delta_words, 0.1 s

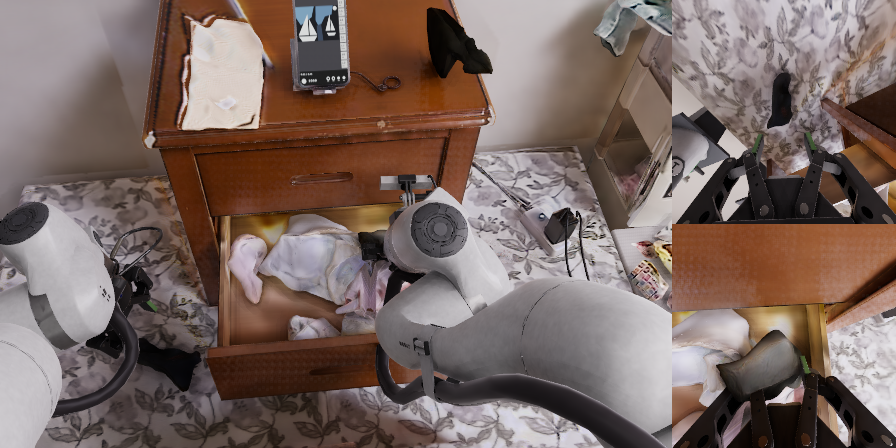R 106 899 602, -5 87 48, 100 1 9, 54. L -326 935 477, 15 98 9, 30 -13 95, 70. Camera 1123, 0 80 60, 100 0 0

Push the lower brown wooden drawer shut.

R right 4 up 76 near 6 tipaway 1 ccw 1 tipright 1 close 41 L right 42 up 63 near 36 tipaway 5 ccw 5 tipleft 1 open 1
